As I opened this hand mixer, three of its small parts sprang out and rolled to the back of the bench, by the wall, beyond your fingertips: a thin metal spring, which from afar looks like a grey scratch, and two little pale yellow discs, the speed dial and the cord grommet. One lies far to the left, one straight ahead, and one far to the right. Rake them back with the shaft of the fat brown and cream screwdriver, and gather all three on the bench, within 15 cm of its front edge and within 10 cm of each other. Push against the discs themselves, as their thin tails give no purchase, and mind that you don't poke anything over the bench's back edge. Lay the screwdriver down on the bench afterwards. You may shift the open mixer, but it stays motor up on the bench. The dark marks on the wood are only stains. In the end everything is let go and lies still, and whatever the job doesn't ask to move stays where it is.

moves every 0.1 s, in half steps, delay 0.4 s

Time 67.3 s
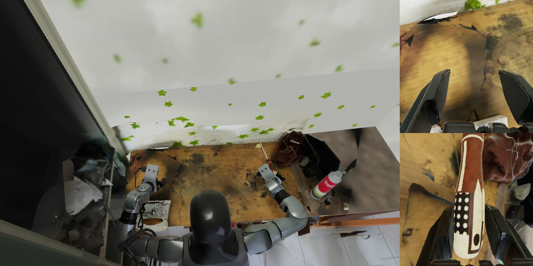C556 R592775376538570560574438525030e584720313 L451752366520567571596499474057e431728295

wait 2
R504504501
R508508504497500499490
R508514504494500500490
R505522502491498499490
R504520501491490499490
R504516501493484498490
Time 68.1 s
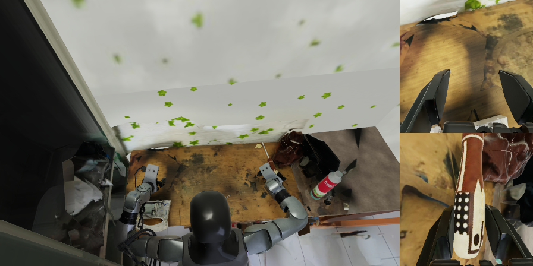C556 R593774376539568561574437523030e584720313 L451752366520567571596499474057e431728295

R508508504497476499490
R510504503497472499490
R512504504497468499490
R508504505498466501490
R510506505498466501490
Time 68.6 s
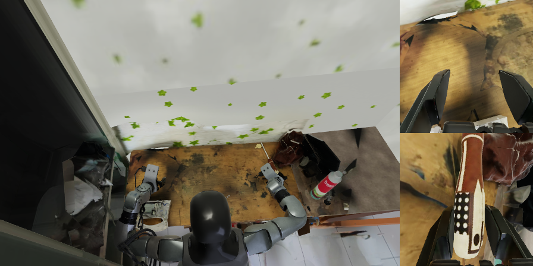C556 R595777377535571561572437531030e584719313 L451752366520567571596499474057e431728295

R511504507497466499490
R511502507497466499490
R513504506497466499490
R514504503497466499490
R510504503499468498490
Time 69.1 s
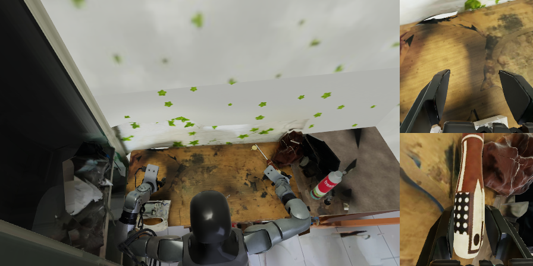C556 R598777379520571568563437546030e586717311 L451752366520567571596499474057e431728295

R497506491497468499490
R489508481498470501490
R482508473496472501490
R482504473498474501490
R483502470497474499490
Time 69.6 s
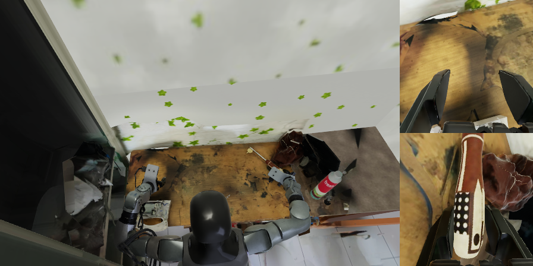C556 R600776381504570572549436559030e586718310 L451752366520567571596499474057e431728295

R478504468497474499490
R486502478498482501490
R486502478498486501490
R486504473498486501490
R490506472498488501490
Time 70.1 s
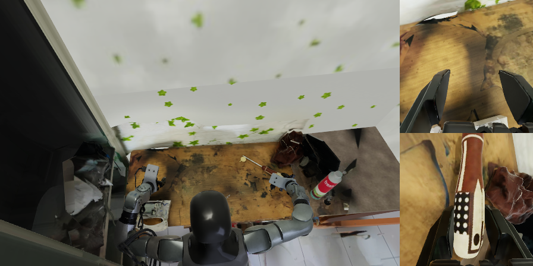C556 R597776376491570571537436568030e587717308 L451752366520567571596499474057e431728295

R485506471499484503490
R487504469498484501490
R494504470497488499490
R495504470497488499490
R490506465496488501490e505500483
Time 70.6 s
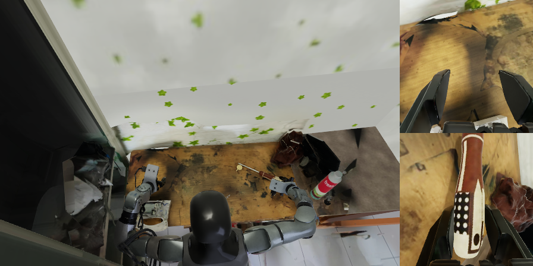C556 R594776371483570569527436572030e588715305 L451752366520567571596499474057e431728295

R492506467496488501490
R492500473500488500490
R490500472500486500490
R494502466499490498490
R493504464497490499490
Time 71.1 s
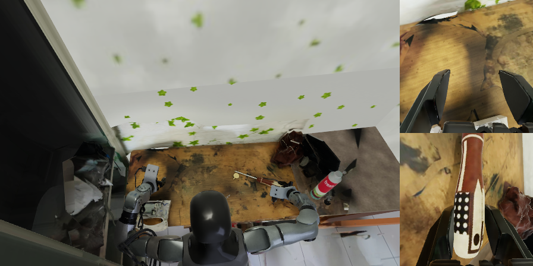C556 R592777364475571566519436575030e589713303 L451752366520567571596499474057e431728295

R493506462496488501490
R495508462496488501490
R498506460496490501490
R500504460497492499490
R498504458497492499490
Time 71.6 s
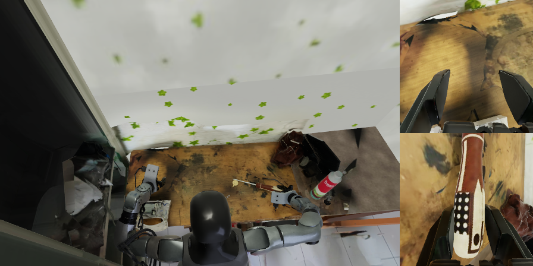C556 R590776359470570564510435576030e590712300 L451752366520567571596499474057e431728295

R497506469
R497508469496496501490
R500508466496496501490
R500508460496494499490
R498506460496494499490
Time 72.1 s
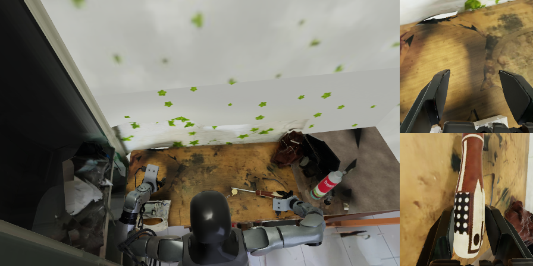C556 R588776353465571562503435576030e590709299 L451752366520567571596499474057e431728295

R500506460496494499490
R501508461496494501490
R502508463496496501490
R503508467
R504508469
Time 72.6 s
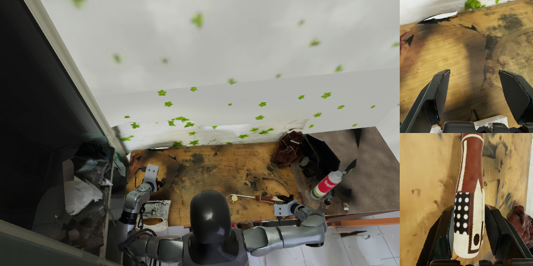C556 R588776347462570560499435576030e591708298 L451752366520567571596499474057e431728295

R503502484
R509498497496502501490
R510492503490506508490
R508486504486512514490
R504490505476520515490
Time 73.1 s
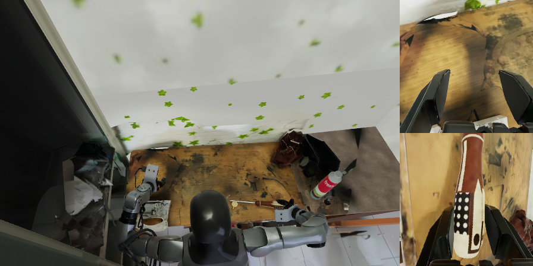C556 R586775342458570558496435576030e591706297 L451752366520567571596499474057e431728295

R501500502467524514490
R501506504462528514490
R499510503460530514490
R499512503459530515490
R501512502459530517490
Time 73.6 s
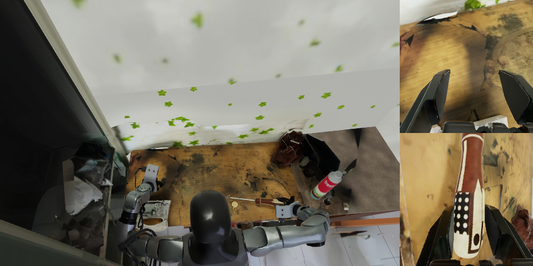C556 R586773344456574552504444583030e590706298 L451752366520567571596499474057e431728295

R501514502460528519490
R497518499462526518490
R501516497471522513490
R503514497474520511490
R501512497477518513490
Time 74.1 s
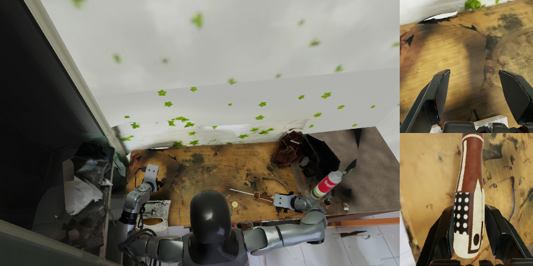C556 R585774346457581539521467592030e590705300 L451752366520567571596499474057e431728295

R501512502479518512490
R503510501481516511490
R501510497486512507490
R501510497489510504490
R501512497491508503490
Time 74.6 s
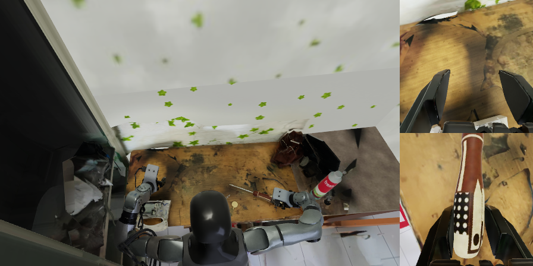C556 R584776347453584528533487593030e590709302 L451752366520567571596499474057e431728295

R499512498491508503490
R500514494489508504490
R502512493490508502490
R502514493492506501490
R502514493491504499490
